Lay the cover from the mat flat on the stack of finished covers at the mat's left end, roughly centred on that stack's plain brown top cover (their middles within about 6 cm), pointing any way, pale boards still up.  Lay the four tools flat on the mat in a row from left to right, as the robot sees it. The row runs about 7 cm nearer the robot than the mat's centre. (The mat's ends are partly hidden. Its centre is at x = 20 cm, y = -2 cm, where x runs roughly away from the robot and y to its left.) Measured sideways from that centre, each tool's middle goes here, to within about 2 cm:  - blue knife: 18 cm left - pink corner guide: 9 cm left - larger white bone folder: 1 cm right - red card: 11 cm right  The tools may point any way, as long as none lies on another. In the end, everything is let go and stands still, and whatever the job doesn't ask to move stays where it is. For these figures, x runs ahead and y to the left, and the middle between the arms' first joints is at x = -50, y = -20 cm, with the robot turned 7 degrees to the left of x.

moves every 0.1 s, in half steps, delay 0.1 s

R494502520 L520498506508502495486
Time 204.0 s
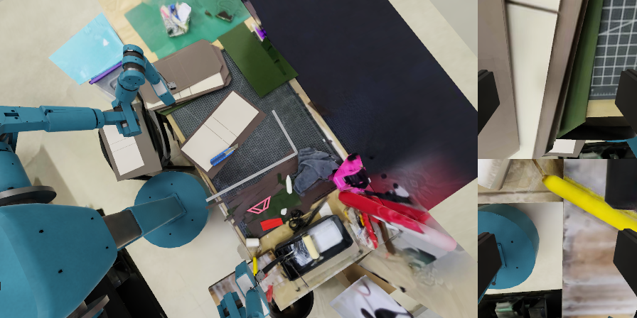C584 R509696161498600498553499415072e502678118 L418707347500600498551499414072e375688327

R486508541 L544492513518502490486
R477510578503500499500e509484534 L568488516534506488493
R469514606505500496500e508480552 L585484518546510487500
R468514619506498490481 L571484511553510491500
R463516630509496486481 L556484505558508494500
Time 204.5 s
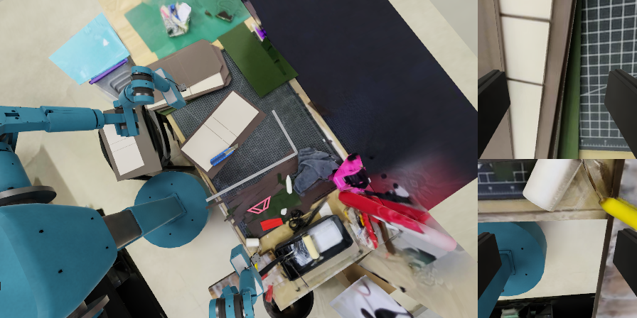C584 R506697176501600499553499415072e503675126 L432706349508597521546515412059e376687327

R459516633512496484491 L540482497560508495500
R460516631513496482500 L525482490560510495500
R460516631513496482500 L515480484559512492500
R460516631514496481500 L508480479559512492500
R460516631514496481500e446510582 L500480474557516491500e471534479
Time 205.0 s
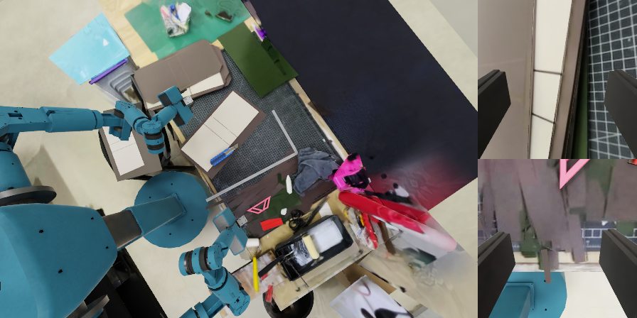C584 R498701211518598511555499416054e497675148 L441701347517571568541558429059e375690326

R460518631513496482500e442508581 L496480469556518490500e452556460
R457518632513498482500 L485480455554520489500
R459516630512498481500 L479476447555522492500
R459516630511496483500 L466478427553522495500e383586400
R460516631511496486500 L457476411553524498500e369574404
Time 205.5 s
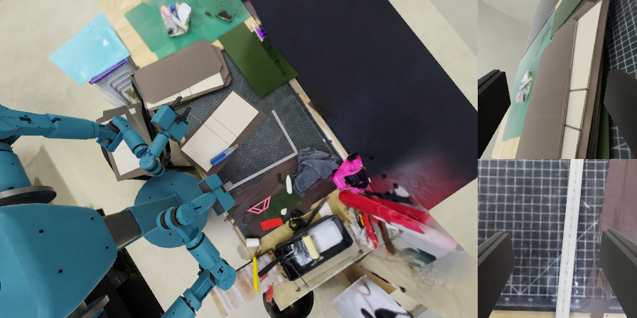C584 R488704250538589525557499418054e483673170 L438693335538520590538586465058e356707312

R463518623508498491500 L446488395545524504500
R464520614504500493500 L443494384540524508500
R471518583 L450512381532526513500e366526409
R476520553 L452530380526526519500e367512411
R488514523 L462550384518528523500
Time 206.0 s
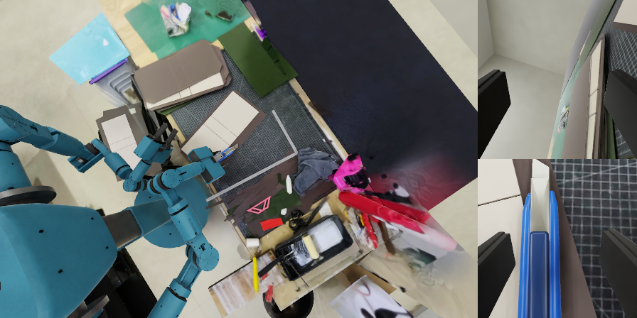C584 R481708278545584531558499419054e470666186 L425692305560490579527596492058e323718289

R492506505 L473566389514534527500
R494506499 L496576405512536526500e417488478
R496506500 L513586423508532524500e443490493
R496506500 L515566453505522518500
R494506499 L514544474505516510500
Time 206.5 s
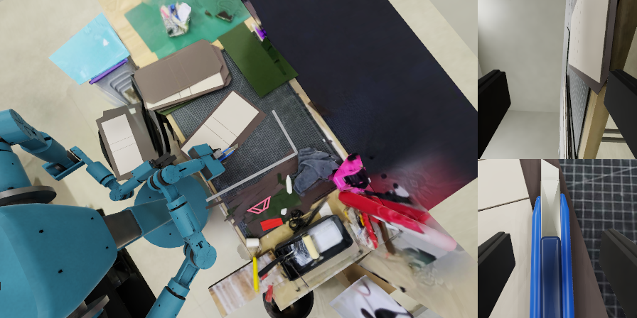C584 R481708280545584531558499419054e468665188 L423710278582498557504600498058e301717280

R497504498 L511520490504508505500e486496491
L504504500e487498483
L500498504
L502496504
L504498505
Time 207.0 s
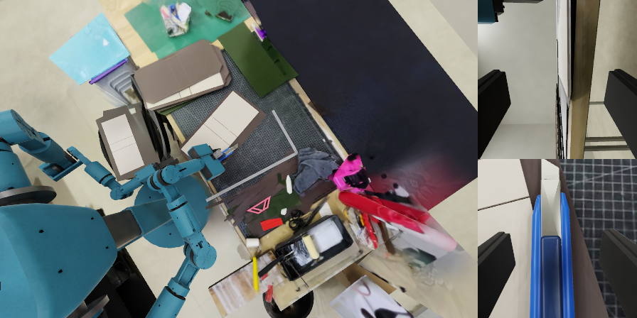C584 R481709280545584531558499419054e468665188 L424715276585501553499600500058e299716280

L503496507
L501498503
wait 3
R488512497500498500500 L514506509
R475524491502494501500 L527514517
R481530493 L541512526499498497466e514502481
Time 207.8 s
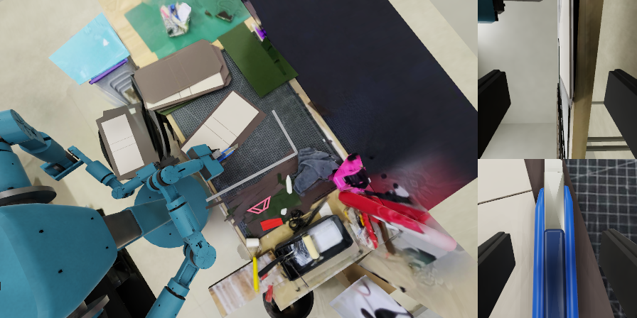C584 R478710280544584532559499420054e468666188 L426715277585500553499600501058e300717280

R493532496 L547508530499498497466e515502472
R498518499 L533506526500498500478
R501506498 L524502518500500500493
L512500507e498498480
Re505490503 Le492498479
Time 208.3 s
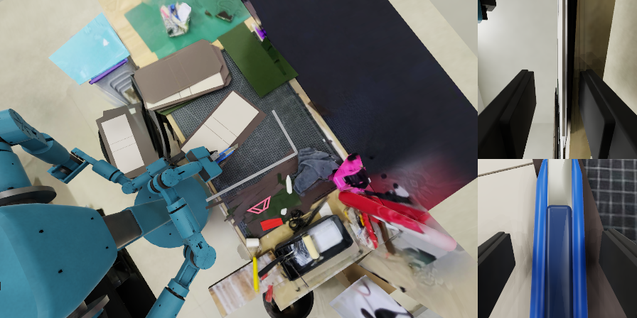C584 R476715279543584533561500420054e467670186 L435717283585500553500600500026e304717278

Re505490503
hold
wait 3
R498502499
R500504500
R500506500 Le489496472
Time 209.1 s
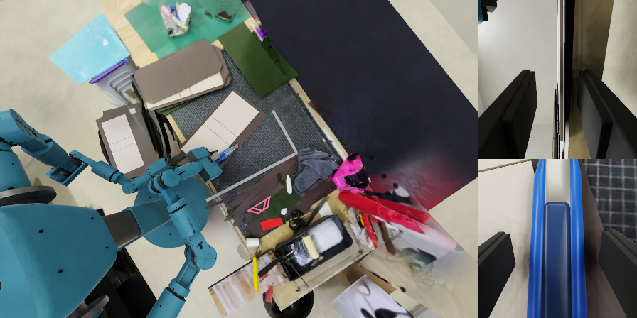C584 R476715279543584533561500420054e468669186 L435717283585500553500600500025e303717275

R500506500 Le486494465
R500506500
R500504500
R500504500
R500506500 Le490494470
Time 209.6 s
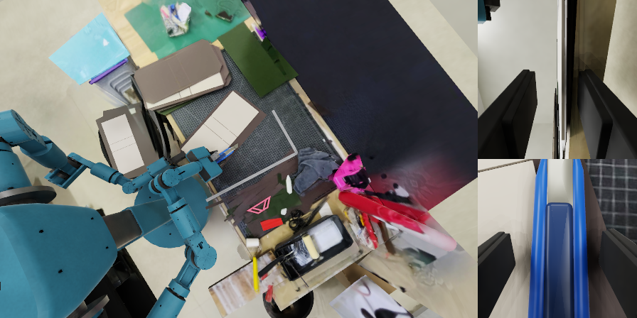C584 R476716279543584533561500421054e468669186 L435717283585500553500600500025e302716272

R498506499 Le489494469
R500506500e505492503
R500506500e505492503
R500500500
R500500500
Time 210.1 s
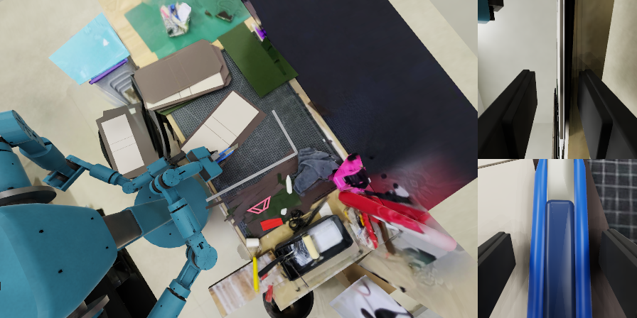C584 R476717279543584533561500421054e469669185 L435717283585500553500600500025e300716269

hold
hold
R500498500500500500460
R500498500500500500460
R500498500500500500472 L500500500500500500475
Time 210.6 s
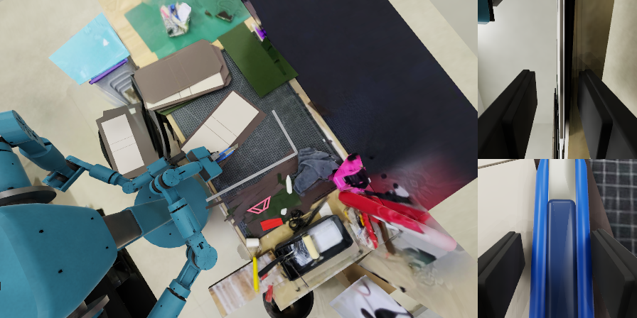C584 R476717280543584533561500420036e469669185 L435718283585500553500600500025e300716268

R500498500500500500483 L500500500500500500475
R500500500500500500484 L500500500500500500487
R500500500500500500484
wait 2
R500498500
R500496500
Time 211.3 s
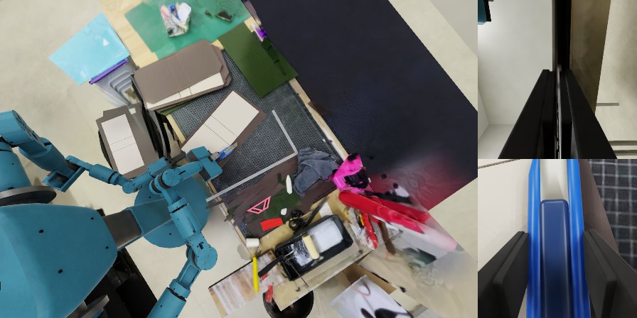C584 R476717280543584533561500420031e469668186 L435718283585500553499600500002e300716268

R503474492
R505454484
R506442480 L500490500
R508436476 L500480500e494496480
R508444479 L500468500e491494473
